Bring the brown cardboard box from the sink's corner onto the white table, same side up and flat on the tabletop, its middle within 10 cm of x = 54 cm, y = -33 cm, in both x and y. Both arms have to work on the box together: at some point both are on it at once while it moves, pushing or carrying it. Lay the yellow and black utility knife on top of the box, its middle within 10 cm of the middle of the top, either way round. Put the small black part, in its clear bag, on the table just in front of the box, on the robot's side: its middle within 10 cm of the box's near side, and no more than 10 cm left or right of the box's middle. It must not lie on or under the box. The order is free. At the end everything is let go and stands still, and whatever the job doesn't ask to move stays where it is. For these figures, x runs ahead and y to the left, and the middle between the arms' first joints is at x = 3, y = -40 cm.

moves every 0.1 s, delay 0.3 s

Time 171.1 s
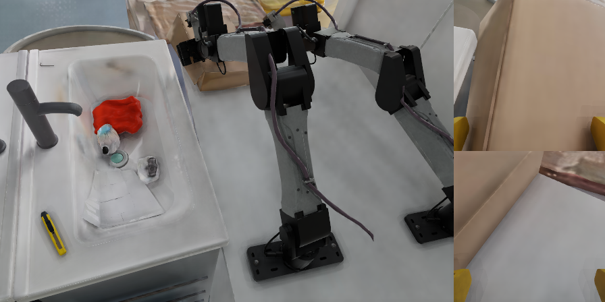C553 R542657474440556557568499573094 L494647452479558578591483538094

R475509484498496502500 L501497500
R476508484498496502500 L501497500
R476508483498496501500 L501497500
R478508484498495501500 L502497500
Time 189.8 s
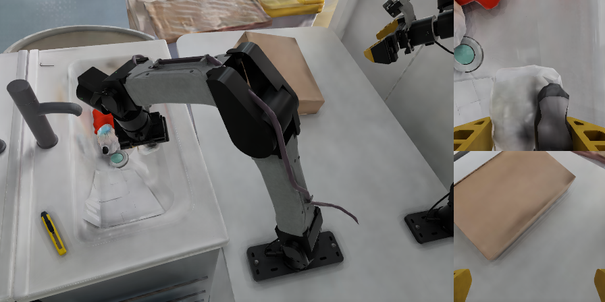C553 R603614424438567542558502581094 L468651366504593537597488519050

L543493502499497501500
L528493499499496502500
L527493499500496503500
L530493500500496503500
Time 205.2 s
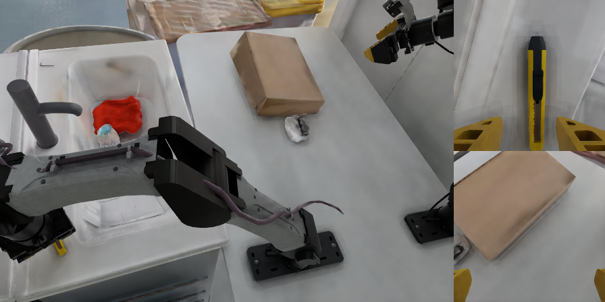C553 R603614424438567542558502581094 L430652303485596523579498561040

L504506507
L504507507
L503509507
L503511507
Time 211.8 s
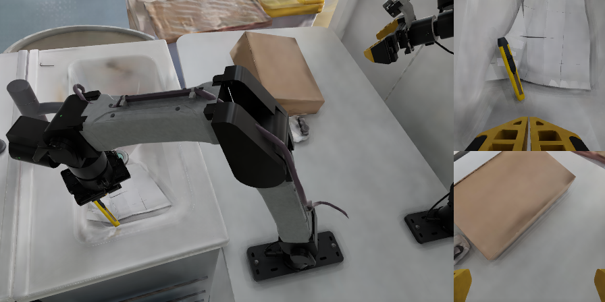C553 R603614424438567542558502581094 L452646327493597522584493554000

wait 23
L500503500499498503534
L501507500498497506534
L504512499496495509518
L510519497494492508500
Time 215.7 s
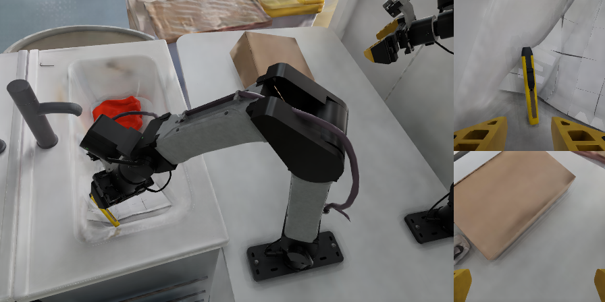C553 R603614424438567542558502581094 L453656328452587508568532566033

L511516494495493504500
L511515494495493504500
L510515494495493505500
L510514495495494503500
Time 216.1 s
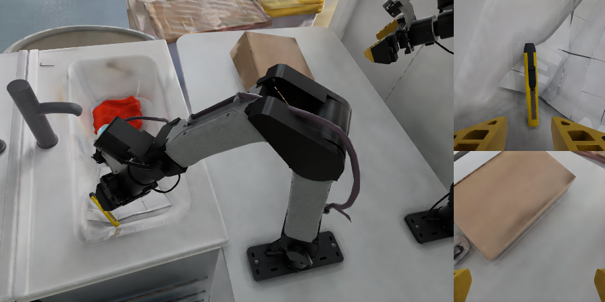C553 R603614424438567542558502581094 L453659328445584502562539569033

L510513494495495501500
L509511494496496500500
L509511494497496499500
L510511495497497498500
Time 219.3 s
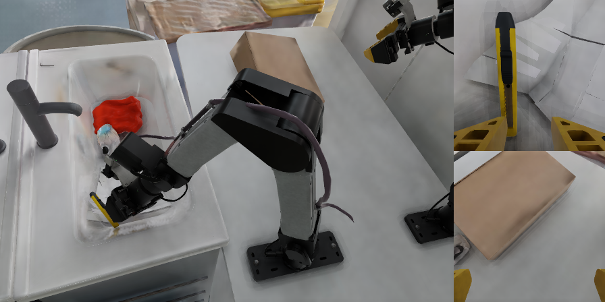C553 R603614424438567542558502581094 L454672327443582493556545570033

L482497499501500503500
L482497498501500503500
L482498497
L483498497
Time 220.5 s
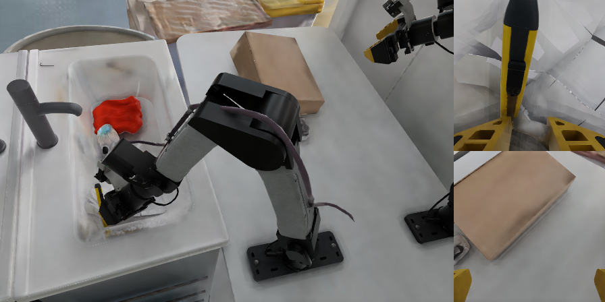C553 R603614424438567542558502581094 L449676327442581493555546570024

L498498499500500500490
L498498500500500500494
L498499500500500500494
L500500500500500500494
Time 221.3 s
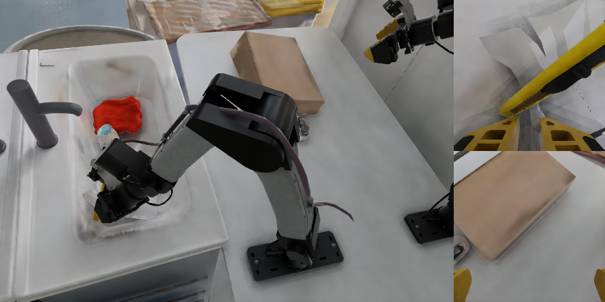C553 R603614424438567542558502581094 L446675326440580494554546570014

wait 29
L501500499500500500514
L501500499500500500512
L501500500500500500508
hold
L499498500
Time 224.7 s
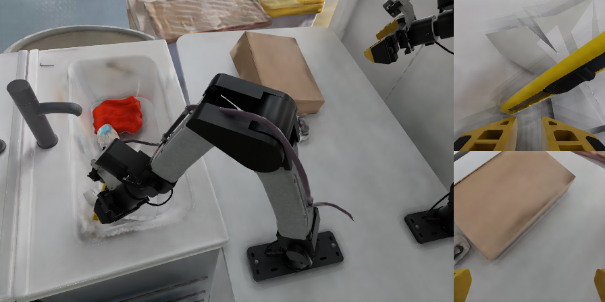C553 R603614424438567542558502581094 L446675326440580494554546570021

hold
L501496500
L503493501
L505490501
L505486502
L504482503
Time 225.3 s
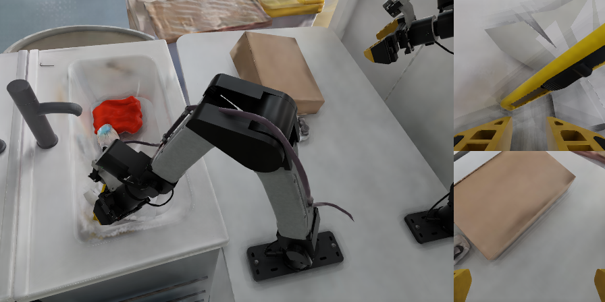C553 R603614424438567542558502581094 L447675326441580493555546570025

L503480504501500503500
L503479505501500503500
L504478505502500503500
L508472506502500503500
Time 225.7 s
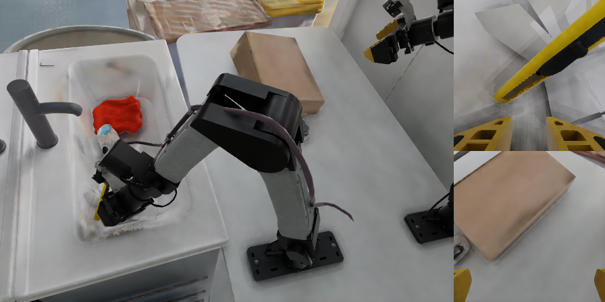C553 R603614424438567542558502581094 L449675325443582493556545570025

L512468508502500503500
L514464510502500504500
L514463510502500505500
L513467508501499504500
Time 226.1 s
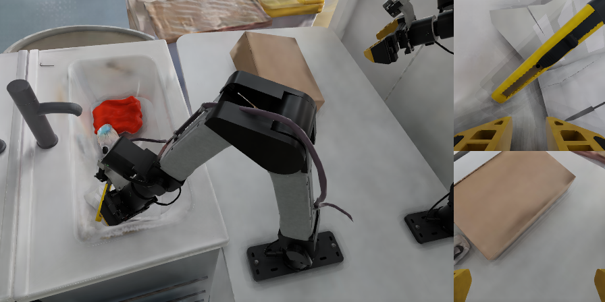C553 R603614424438567542558502581094 L453671324444582493556545570025

L511471506501499504500
L506479505501499504500
L503486504501499503500
L501490504501499503500
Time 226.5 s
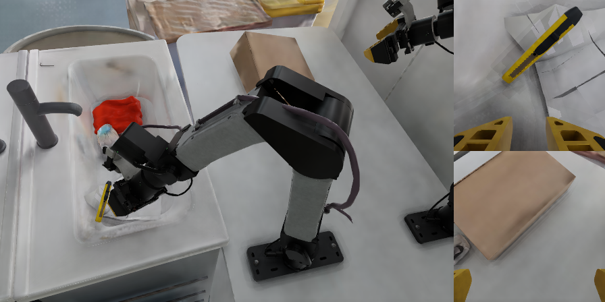C553 R603614424438567542558502581094 L458662326443582494557544569025

L501491504
L500491504
L500490505500499503500
L499491504
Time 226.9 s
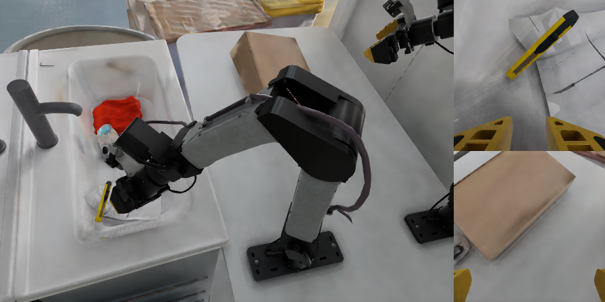C553 R603614424438567542558502581094 L459660326443582494556545570025

L499494502
L498497500
L498498500
L499498501
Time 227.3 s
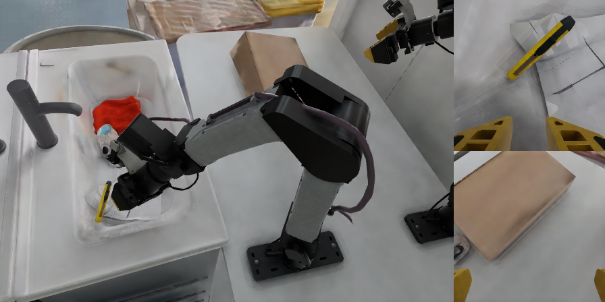C553 R603614424438567542558502581094 L459659327441581494555546570025

L499498501
L499498501
L498498501
L498499501
L498499501
L498499501
L499499501
L499499501
L498500502499503501505
L497501504498506501505
L495502506495512502500
L495505508493517503500
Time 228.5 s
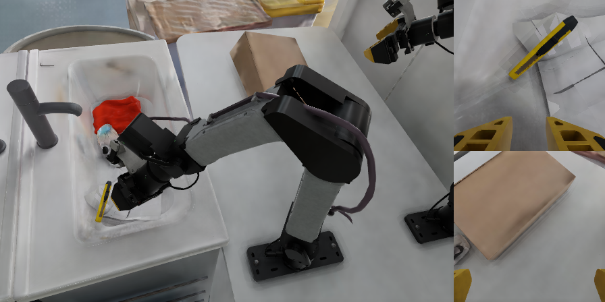C553 R603614424438567542558502581094 L459658327441580493555546570026

L497509509491521502500
L502516508489522500500
L506522507487523498500
L507526507487524497500
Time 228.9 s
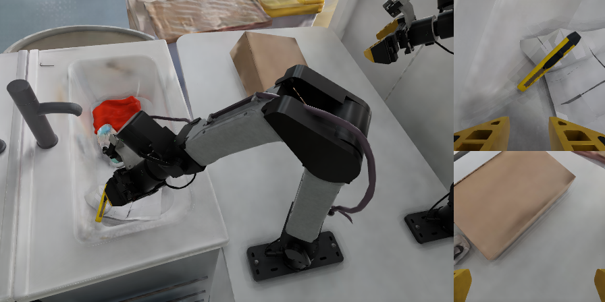C553 R603614424438567542558502581094 L455655329435576496557552564029

L507528507486524497500
L508529507486524496500
L508529506486524497500
L507528506487523497500
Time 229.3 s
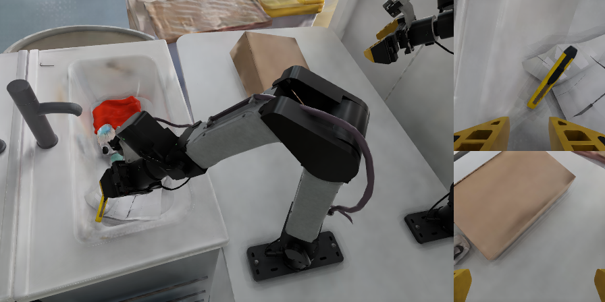C553 R603614424438567542558502581094 L453655332430572502564561547029

L509527503489518496500
L509527502490517496500
L507526502490518497500
L508526501491516496500
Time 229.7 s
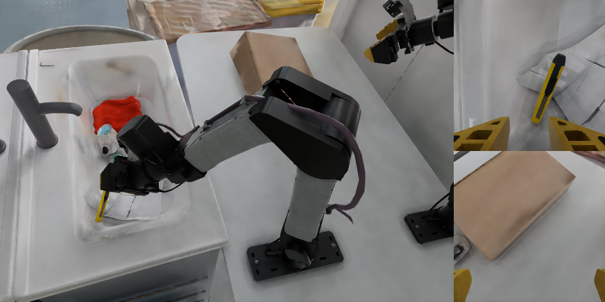C553 R603614424438567542558502581094 L452657335429570509569567526029

L509526500492514495500
L508525499493512495500
L508524497495509496500
L508522495496506495500
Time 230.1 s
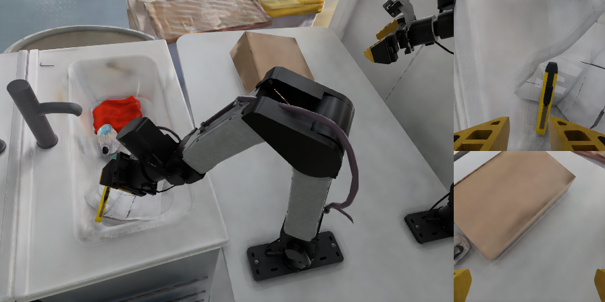C553 R603614424438567542558502581094 L451658337429570514571570511029

L508521494497503495500
L509521493498502495500
L509521493498502494500
L509522493498502494500
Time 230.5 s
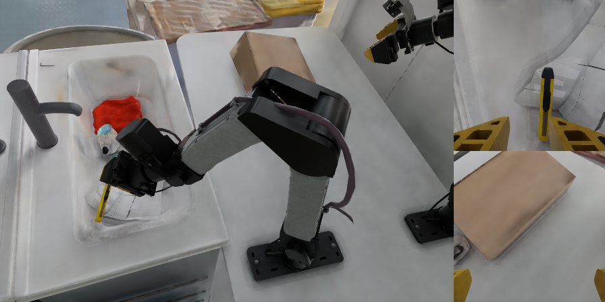C553 R603614424438567542558502581094 L451659339430569516571571503029

L508518494498501495500
L505511497499501497500
L502504499
hold
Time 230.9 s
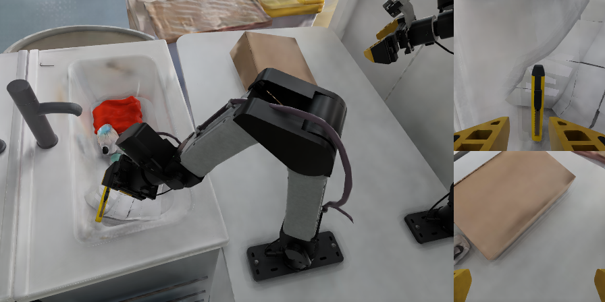C553 R603614424438567542558502581094 L452662337432572516573568501029

hold
hold
hold
L495504500
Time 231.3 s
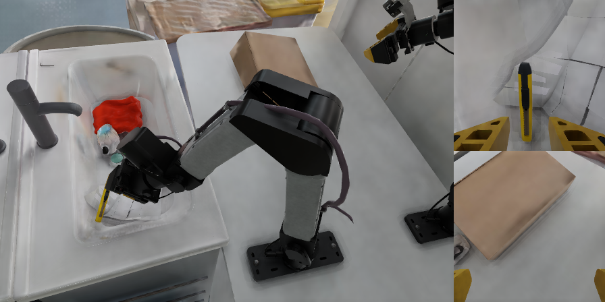C553 R603614424438567542558502581094 L453664337434573516574567500029

L490508501
L486512502
L482508504
L480498506501500503500
L479494507502500504500
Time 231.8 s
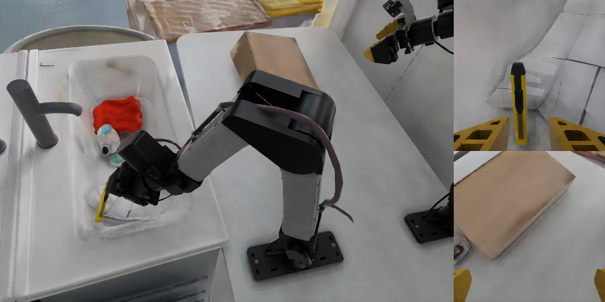C553 R603614424438567542558502581094 L453668336435575516575566500029

L480494507502500504500
L482494506501500504500
L484495506501500503500
L483494506501500504500
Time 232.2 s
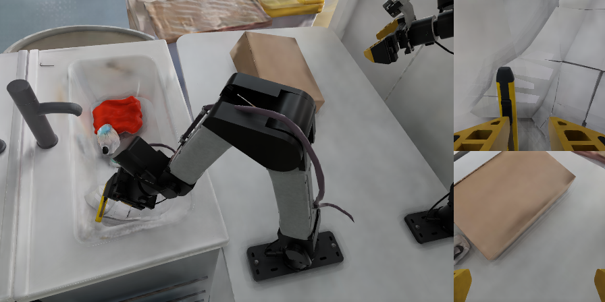C553 R603614424438567542558502581094 L451672336436575515576565500029

L483493506501500504500
L484495505501500503500
L483496505501500503500
L484495505501500503500
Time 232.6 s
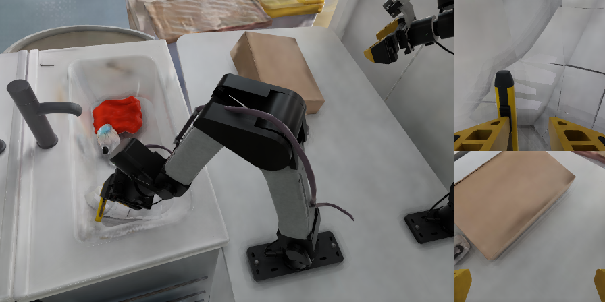C553 R603614424438567542558502581094 L449673337436575515576565500029

L487495503
L488494502
L489494502
L489494502
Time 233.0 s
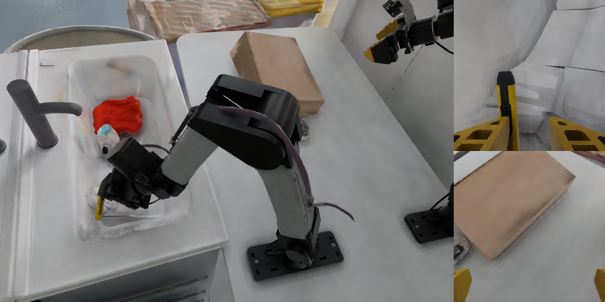C553 R603614424438567542558502581094 L447674338436575516576565500029

L489494501
L491495501
L494496500
L497498500
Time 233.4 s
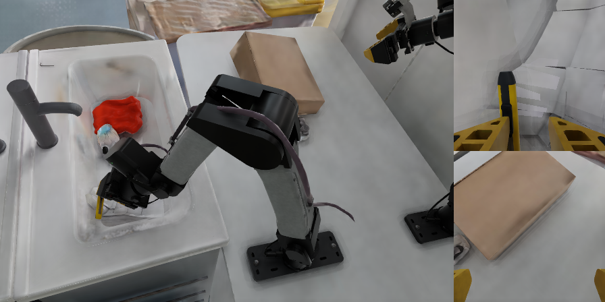C553 R603614424438567542558502581094 L446674338435574517575566500029

hold
hold
hold
hold
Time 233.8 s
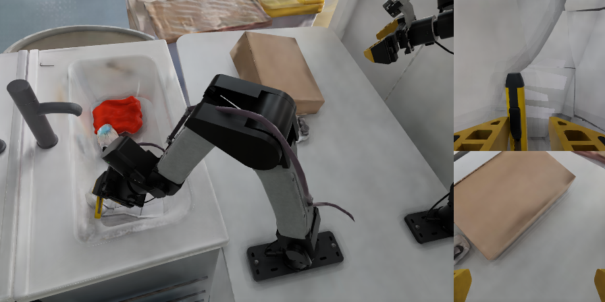C553 R603614424438567542558502581094 L444673338434573517574567501029

L502497500
L504496499
L506494499
L508492499
L509489498
L509487498
L508485498501500501517
L507486498501500501516
L507489498500500500508
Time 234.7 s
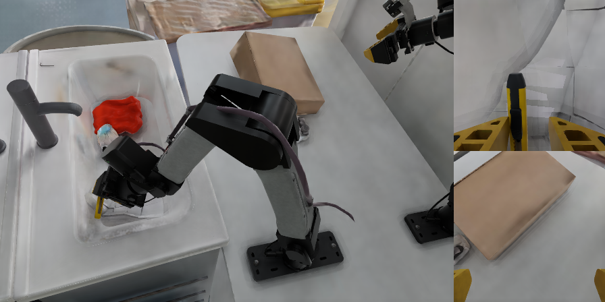C553 R603614424438567542558502581094 L445673338435574516575566500029

L508492498
L506492499
L505490499
L505490499
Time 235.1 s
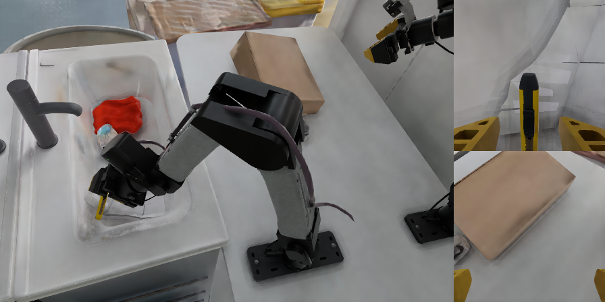C553 R603614424438567542558502581094 L445671338435574516575566500045

L505493499
L505498499
L504502500
L503502500
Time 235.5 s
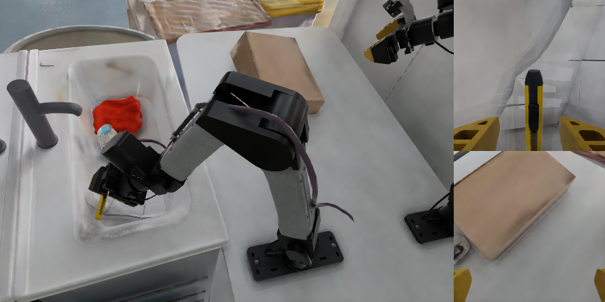C553 R603614424438567542558502581094 L445669338434573516574567501045

hold
hold
hold
hold
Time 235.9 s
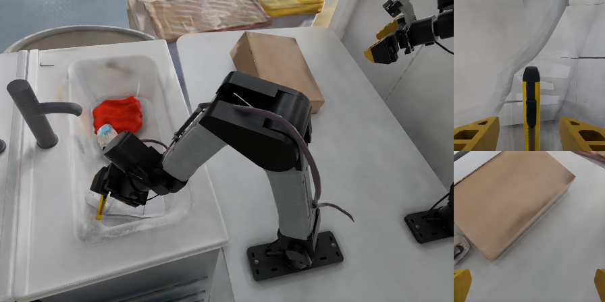C553 R603614424438567542558502581094 L446669338434574516575567500045

L498501501
L497503502
L495504502
L494506503
L492507503
L491508504
L490510504
L489511505
L488510505
L488509505
L489507505
L491506504
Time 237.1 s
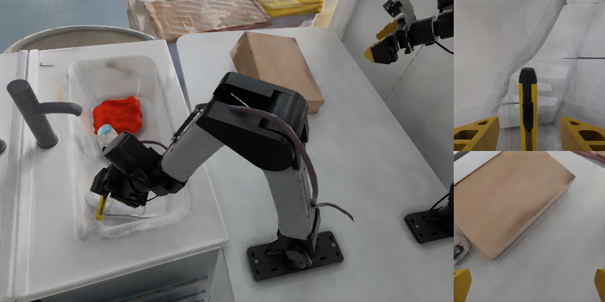C553 R603614424438567542558502581094 L446670338435574516575566500045

L491506504
L492506504
L492506504
L494505502
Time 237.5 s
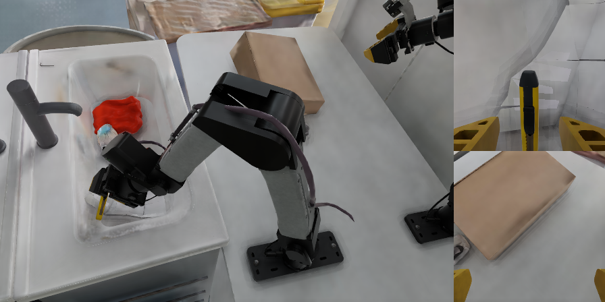C553 R603614424438567542558502581094 L445671338434574516575566500045

L497503502
L498502501
hold
hold
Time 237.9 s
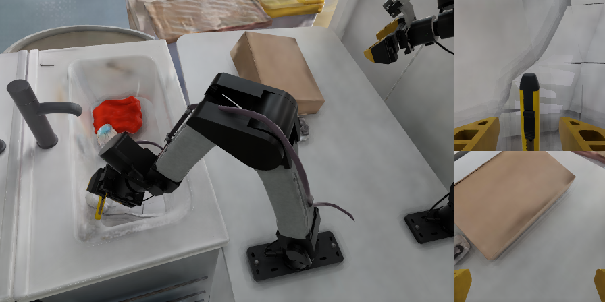C553 R603614424438567542558502581094 L443672339434574516575567500045

hold
hold
hold
hold
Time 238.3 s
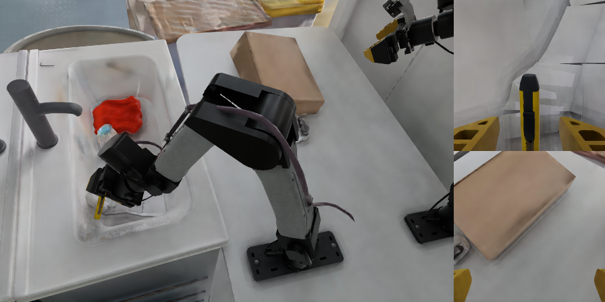C553 R603614424438567542558502581094 L443672339434573516575567500045

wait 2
L503497499
L506495499
L506494499500500497500
L506494499500500493500
L505492500500500491500
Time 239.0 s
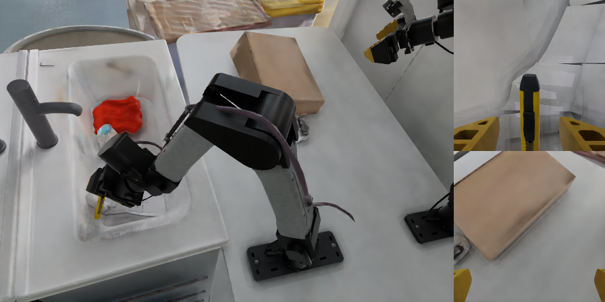C553 R603614424438567542558502581094 L443672339434573516575567500045

L504490500501499491500
L503489501502499492500
L501487503502500492500
L500486503503500492500
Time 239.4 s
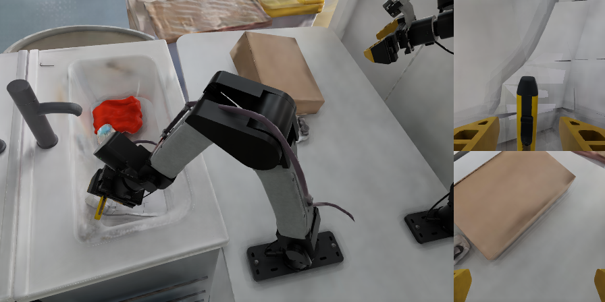C553 R603614424438567542558502581094 L444673338441580514580560499045

L498485504503500493500
L497487503504499496492
L497490501504499498492
L499494500503499499487
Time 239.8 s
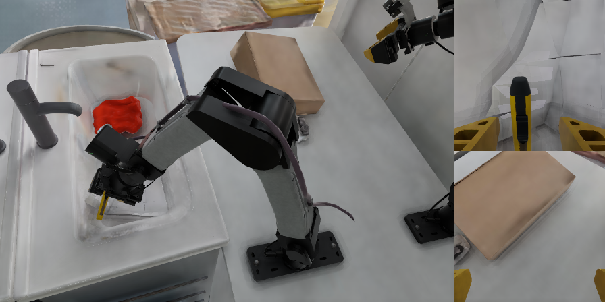C553 R603614424438567542558502581094 L446673339451587512587549497045

L501496499503499499491
L501496499503499499495
L501496499
L501496499
